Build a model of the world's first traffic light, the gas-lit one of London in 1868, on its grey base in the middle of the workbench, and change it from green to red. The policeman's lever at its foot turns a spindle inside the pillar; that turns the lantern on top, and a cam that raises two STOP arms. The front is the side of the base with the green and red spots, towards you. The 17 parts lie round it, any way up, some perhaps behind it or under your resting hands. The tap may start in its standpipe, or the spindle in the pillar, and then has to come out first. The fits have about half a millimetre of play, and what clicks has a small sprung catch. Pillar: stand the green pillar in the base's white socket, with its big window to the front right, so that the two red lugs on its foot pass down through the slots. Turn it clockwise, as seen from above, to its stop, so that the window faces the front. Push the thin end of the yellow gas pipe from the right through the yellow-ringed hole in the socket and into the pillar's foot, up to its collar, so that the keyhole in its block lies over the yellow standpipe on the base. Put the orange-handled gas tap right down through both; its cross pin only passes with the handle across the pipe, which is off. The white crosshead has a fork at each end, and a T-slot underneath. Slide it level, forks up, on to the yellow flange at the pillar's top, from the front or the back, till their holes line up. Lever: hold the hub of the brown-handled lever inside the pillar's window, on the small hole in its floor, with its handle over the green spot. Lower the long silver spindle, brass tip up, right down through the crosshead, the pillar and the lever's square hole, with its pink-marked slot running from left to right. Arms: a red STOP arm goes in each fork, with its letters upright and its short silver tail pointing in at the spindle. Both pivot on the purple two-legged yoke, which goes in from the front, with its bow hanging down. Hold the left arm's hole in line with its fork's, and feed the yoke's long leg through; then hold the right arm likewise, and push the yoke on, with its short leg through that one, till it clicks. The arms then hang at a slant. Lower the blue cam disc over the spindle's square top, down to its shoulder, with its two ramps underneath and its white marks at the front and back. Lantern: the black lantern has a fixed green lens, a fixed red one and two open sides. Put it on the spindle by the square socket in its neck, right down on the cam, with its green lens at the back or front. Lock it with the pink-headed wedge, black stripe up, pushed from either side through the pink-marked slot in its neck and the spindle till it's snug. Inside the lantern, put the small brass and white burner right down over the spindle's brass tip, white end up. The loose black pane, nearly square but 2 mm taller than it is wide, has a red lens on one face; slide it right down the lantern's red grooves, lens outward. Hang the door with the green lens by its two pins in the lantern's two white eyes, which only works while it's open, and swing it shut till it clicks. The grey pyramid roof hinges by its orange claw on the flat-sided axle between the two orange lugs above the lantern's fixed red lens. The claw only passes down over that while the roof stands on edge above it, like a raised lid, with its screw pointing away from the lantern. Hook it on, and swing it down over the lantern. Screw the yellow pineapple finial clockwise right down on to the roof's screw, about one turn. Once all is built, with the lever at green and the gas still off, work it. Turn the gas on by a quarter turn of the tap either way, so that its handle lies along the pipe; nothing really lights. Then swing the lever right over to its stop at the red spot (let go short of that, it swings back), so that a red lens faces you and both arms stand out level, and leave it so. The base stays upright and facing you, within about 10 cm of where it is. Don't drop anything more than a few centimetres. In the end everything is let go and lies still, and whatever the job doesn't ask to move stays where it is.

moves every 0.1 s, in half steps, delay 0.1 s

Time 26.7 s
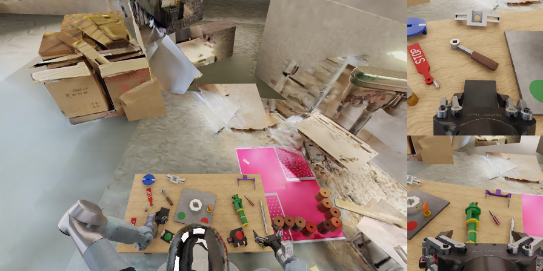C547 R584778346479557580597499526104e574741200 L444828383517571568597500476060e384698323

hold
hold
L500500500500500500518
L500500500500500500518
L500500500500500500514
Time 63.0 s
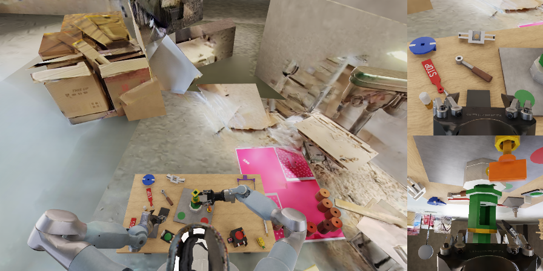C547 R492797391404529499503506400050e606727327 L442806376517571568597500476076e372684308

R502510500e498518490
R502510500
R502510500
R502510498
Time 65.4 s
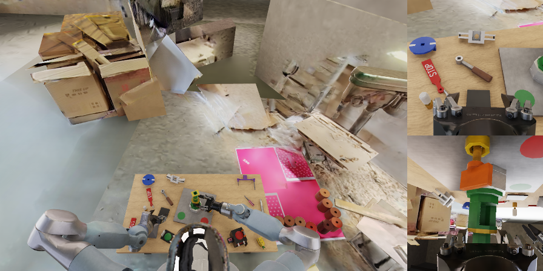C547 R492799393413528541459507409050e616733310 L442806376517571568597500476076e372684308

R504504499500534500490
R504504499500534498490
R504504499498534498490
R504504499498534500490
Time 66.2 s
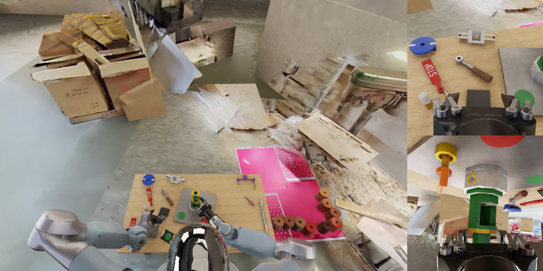C547 R493799394444528578420507440050e613744302 L442806376517571568597500476076e372684308

R502504498500516500490
R502504498500516500490e479530485
R502504498500510500490
R501504496
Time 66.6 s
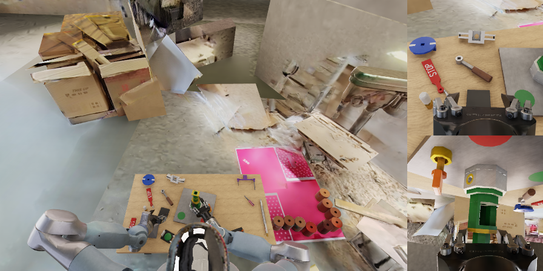C547 R493799394453528584414507450051e609748300 L442806376517571568597500476076e372684308

R501504496
R499504496
R499504496
R500504498
R500504498
R499504496
R501504496
R502504498
R500504498
R499504496
R499504496
R500504498
R500504498
R501504496
R499504496
R500504498
R500504498
R499504496
R501504496
R500504498
R500504498
R501504496
R499504496
R500504498498500500514
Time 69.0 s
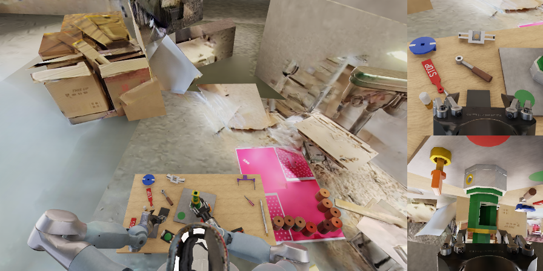C547 R494799394454527585413507451051e608749300 L442806376517571568597500476076e372684308

R502504498498500500510
R499504496500498498508
R497504494
R497502494
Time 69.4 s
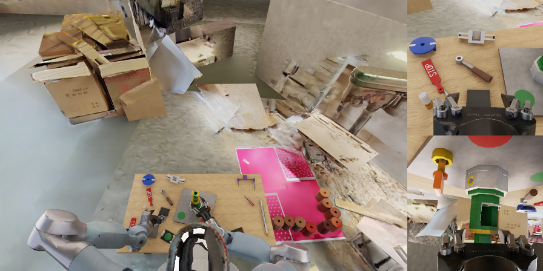C547 R494799394455528585413507451060e608749300 L442806376517571568597500476076e372684308

R497502494
R495502495
R506496473 L512498502501514508460
R516488451 L527498504501528516460
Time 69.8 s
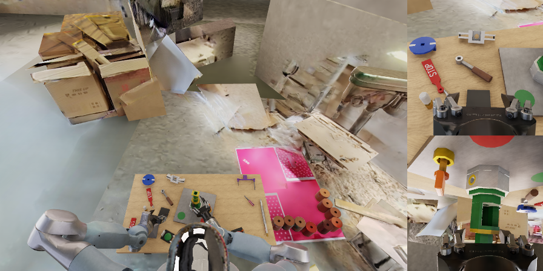C547 R495799394455528585413507451060e610748299 L443806376517571568597501474071e373683308

R533490440 L531496505499532518465
R541492440 L529496505499530518484
R527496457 L519496505500520512494
R530500461 L515498506502516510500
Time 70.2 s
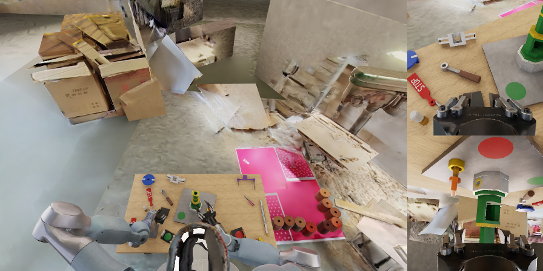C547 R503797385455528585413508451061e617743294 L449805376522574564589512455031e376680314

R546498458 L517500503500520512500
R557504452 L521498503500522512500
R529502465 L511496504501512508500e505494507
R529500467 L511498502499512508500
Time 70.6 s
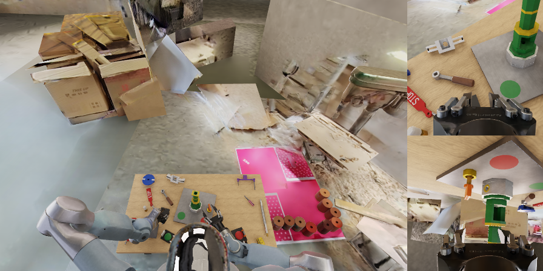C547 R513796379455528585413508451061e624736288 L452805376525576561581519444031e380677317

R544498460e532464460 L519498503500518510500
R557504454e537454455 L524496508500522512500
R533502468 L511498504501514508500
R532498470 L511496504501514508500
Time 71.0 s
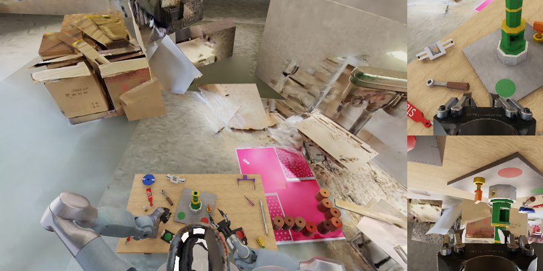C547 R522795373455528585413508451061e630729282 L456805377526578557572524435031e382674320

R544496462 L514500502500518512500
R557502454 L521496507500522514500
R531504466 L513498504499512508500
R531504466 L511498504501512508500
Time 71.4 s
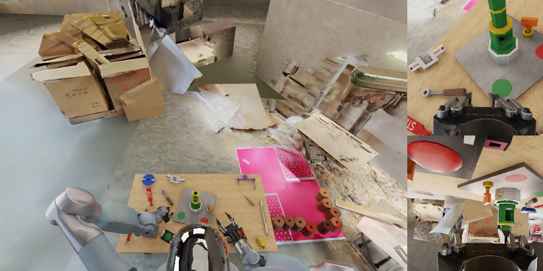C547 R532794367455528585413508451061e635720277 L459805377527580554562529427031e387671324

R544498460 L517498503500518512500
R559504452 L521498505500522514500
R531504466 L513496506501514508500e512492508
R531506466 L511498504499514508500e509494507
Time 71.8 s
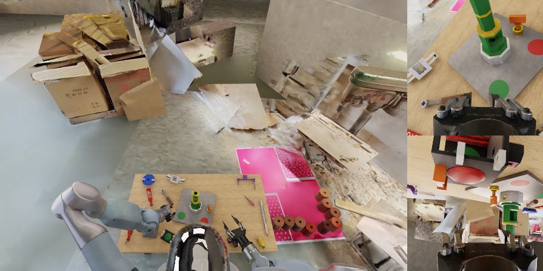C547 R542793361455527585413508451061e638710274 L463804377527582551550533420031e391669328

R546500460 L517498505500518510500
R561504453 L524494508502522512500
R535506468e505470483 L513496506501514508500
R510508484 L517496505500518512500
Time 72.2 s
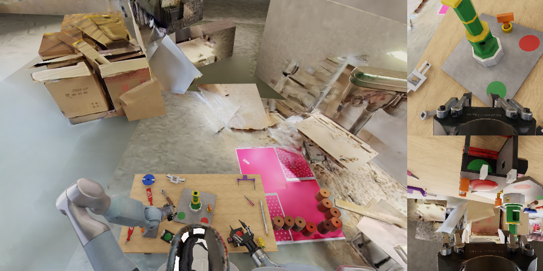C547 R552793355455527585413507451061e640703272 L466804377528584547538536414031e395666330

R497504492 L527496506499528518500
R495504495 L536492508501532518500
R495504495 L534492507501532518500
R495502495 L533492503501532520500
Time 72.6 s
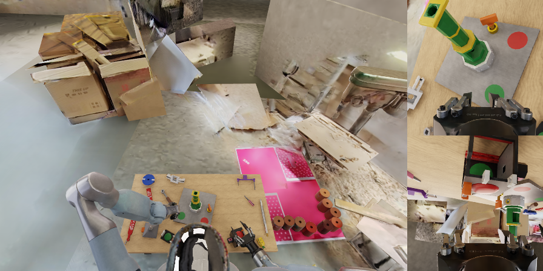C547 R552793355455528585413508451061e640702270 L471804377526587541516538409031e404662335

R497502494 L535490504501534520500
R497502494 L536490500501534520500e551478516
R495502495 L536488500501532520500e549480514
R495502495 L540488495501532518500
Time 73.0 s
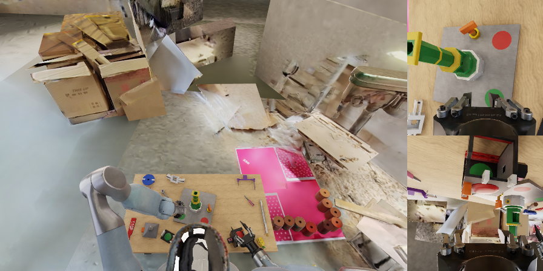C547 R552793355455528585413508451061e640702270 L478803376522591535487538408031e416656339

R495502495 L540488497501534518500
R495502495 L538490496501532518500
R495502495 L538488498501532520500e546488507
R497502494 L538488496501534520500e537494506
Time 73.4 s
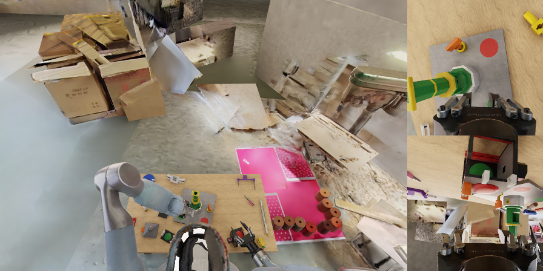C547 R552793354454528584413507451061e640702270 L485801374517594530461534415031e429652342

R497502496 L544488497501532518500
L542492497499532518500
L545490505501532518500e544504509
L546494511501532518500e534516511
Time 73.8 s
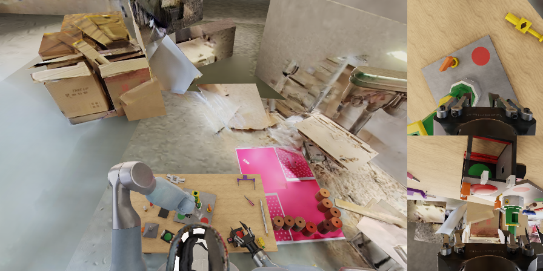C547 R552793354454528584413507450061e640702270 L493800373510596526437526427031e440650343

L554498507499532518500
Re500504490 L557500515501532518500
Re500504488 L559500523501534518500e518548521
L557506523501528516500e495572529
